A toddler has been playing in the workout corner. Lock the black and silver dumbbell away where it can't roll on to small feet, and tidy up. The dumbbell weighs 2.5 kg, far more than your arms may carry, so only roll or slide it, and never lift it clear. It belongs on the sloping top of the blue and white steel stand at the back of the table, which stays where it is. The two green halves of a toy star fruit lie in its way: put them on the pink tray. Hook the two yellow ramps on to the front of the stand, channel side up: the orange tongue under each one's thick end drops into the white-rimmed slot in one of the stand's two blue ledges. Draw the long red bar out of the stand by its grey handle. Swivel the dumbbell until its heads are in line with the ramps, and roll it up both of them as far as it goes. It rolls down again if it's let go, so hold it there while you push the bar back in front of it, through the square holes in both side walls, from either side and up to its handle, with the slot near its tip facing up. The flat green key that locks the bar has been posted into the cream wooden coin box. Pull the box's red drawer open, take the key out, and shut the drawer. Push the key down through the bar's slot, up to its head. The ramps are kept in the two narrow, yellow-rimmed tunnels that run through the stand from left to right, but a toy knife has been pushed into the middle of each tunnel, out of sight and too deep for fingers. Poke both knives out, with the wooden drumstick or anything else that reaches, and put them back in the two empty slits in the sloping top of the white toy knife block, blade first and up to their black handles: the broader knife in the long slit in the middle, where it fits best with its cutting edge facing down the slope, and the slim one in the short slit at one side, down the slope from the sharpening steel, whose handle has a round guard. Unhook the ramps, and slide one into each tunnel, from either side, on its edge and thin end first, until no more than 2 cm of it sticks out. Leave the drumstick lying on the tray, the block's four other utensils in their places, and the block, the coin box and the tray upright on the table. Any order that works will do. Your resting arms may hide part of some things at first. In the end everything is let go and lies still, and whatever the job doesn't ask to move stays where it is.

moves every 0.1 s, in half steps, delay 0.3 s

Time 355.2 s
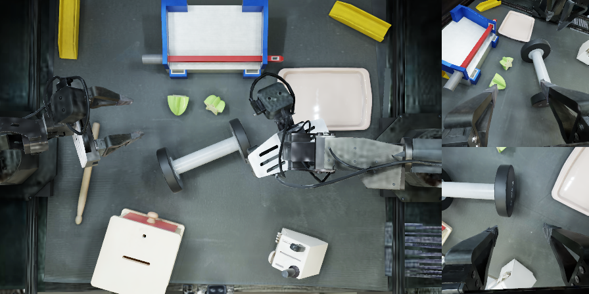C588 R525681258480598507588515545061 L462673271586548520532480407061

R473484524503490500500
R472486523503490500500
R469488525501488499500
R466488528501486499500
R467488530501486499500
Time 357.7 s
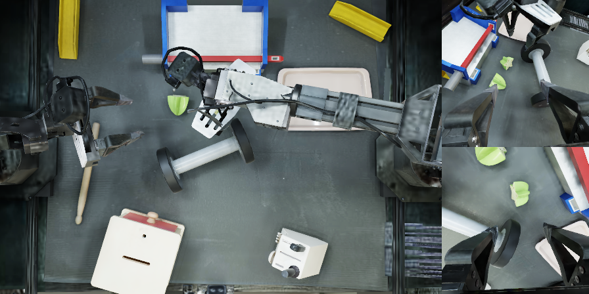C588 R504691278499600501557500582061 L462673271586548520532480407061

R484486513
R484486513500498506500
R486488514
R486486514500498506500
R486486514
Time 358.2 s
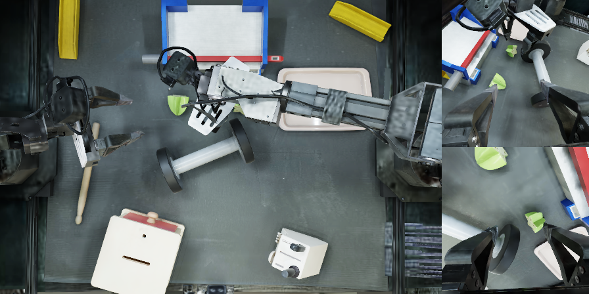C588 R503693280501600500555499584061 L462673271586548520532480407061

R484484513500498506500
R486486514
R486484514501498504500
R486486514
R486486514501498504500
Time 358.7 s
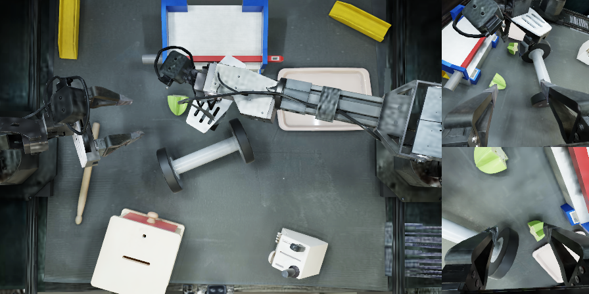C588 R502695281501600500553500585061 L462673271586548520532480407061

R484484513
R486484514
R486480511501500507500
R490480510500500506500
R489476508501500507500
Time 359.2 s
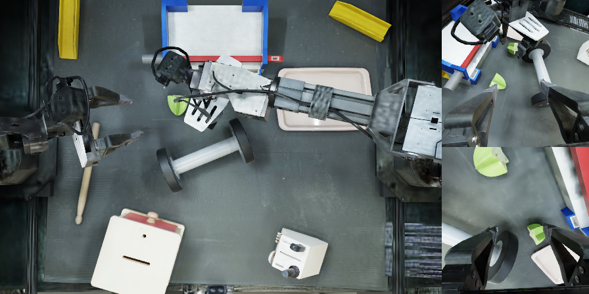C588 R501697282503600499552499586061 L462673271586548520532480407061

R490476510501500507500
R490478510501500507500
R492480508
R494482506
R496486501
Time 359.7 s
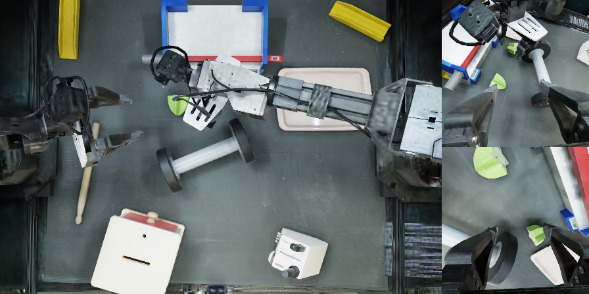C588 R500696282502600499551499586061 L462673271586548520532480407061

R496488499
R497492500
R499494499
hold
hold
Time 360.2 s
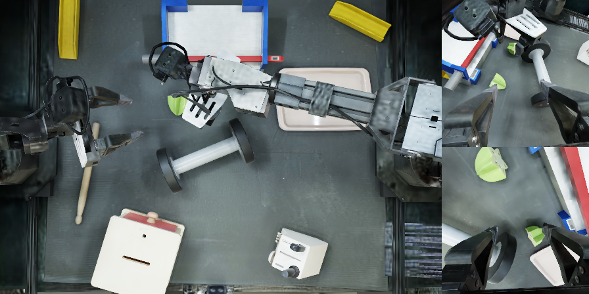C588 R499695283500600500551500586061 L462673271586548520532480407061

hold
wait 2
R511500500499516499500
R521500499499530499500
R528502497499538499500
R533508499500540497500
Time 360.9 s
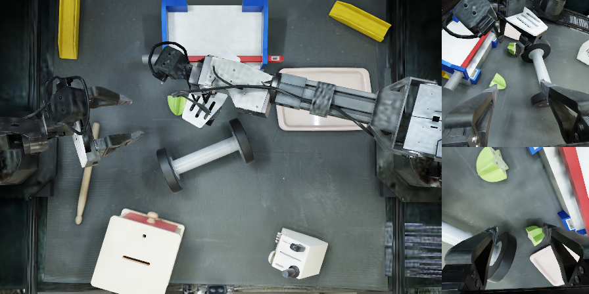C588 R499694283500600500553500585061 L462673271586548520532480407061

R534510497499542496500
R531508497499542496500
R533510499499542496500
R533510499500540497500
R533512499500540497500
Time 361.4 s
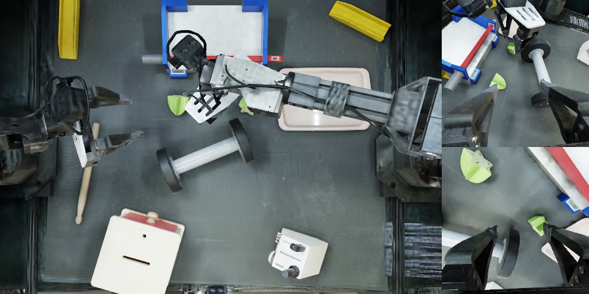C588 R504693283499600500576501565061 L462673271586548520532480407061

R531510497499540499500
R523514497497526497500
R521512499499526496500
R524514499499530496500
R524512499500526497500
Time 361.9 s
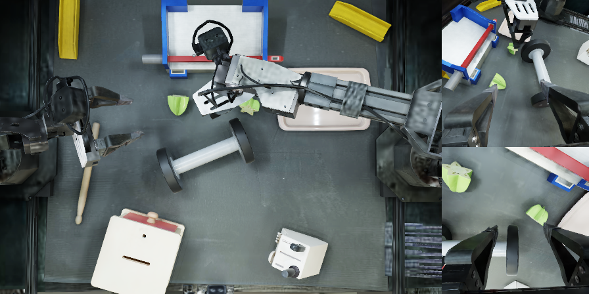C588 R509692282498600499591502540061 L462673271586548520532480407061

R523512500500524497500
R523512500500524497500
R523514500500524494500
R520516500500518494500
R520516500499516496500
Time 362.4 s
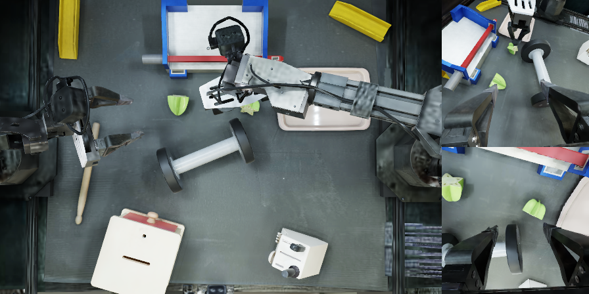C588 R512692282498600499598502522061 L462673271586548520532480407061

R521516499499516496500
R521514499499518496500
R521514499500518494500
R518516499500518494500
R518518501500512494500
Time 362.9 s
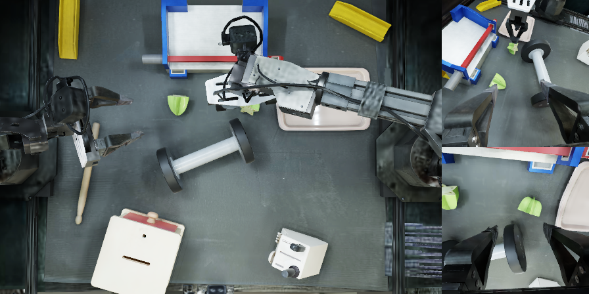C588 R514692282498600499600502509061 L462673271586548520532480407061

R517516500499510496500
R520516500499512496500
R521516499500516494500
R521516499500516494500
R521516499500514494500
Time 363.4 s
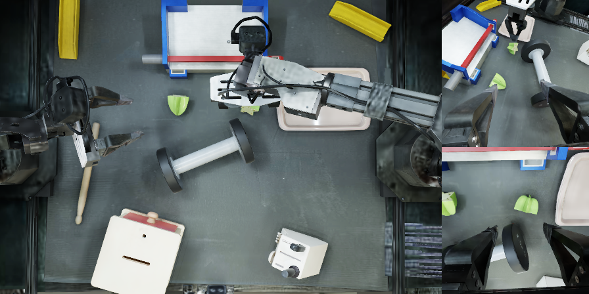C588 R516692282498600499600502500061 L462673271586548520532480407061

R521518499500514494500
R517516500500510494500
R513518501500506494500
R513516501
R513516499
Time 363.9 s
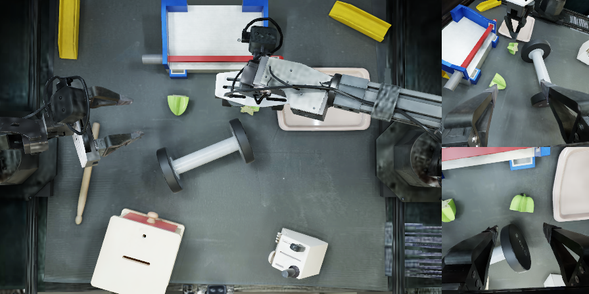C588 R518692282498600500599502489061 L462673271586548520532480407061

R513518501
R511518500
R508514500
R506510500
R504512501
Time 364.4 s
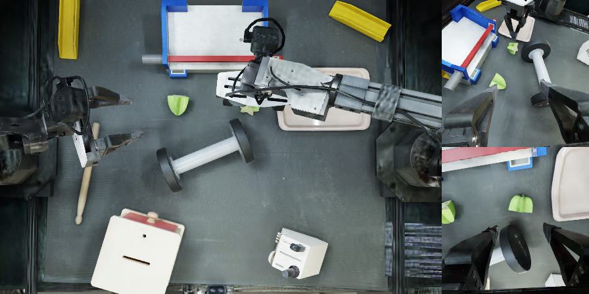C588 R519692282498600500599502488061 L462673271586548520532480407061

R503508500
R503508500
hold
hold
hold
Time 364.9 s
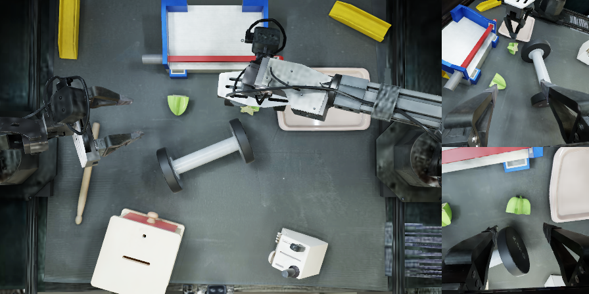C588 R519693282500600500599500488061 L462673271586548520532480407061

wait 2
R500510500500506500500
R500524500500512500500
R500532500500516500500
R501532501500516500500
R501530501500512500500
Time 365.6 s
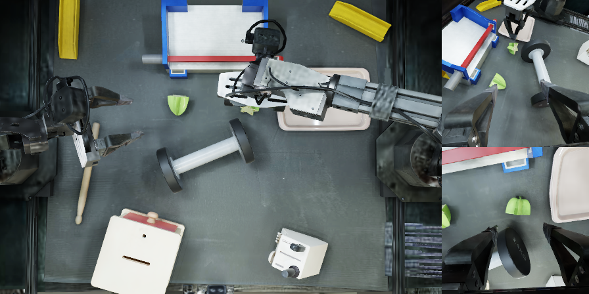C588 R519695282500600500599500484061 L462673271586548520532480407061

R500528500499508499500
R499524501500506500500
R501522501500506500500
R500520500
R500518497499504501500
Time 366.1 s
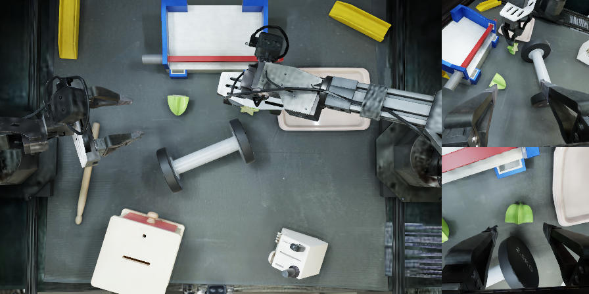C588 R519702282500600500597500476061 L462673271586548520532480407061

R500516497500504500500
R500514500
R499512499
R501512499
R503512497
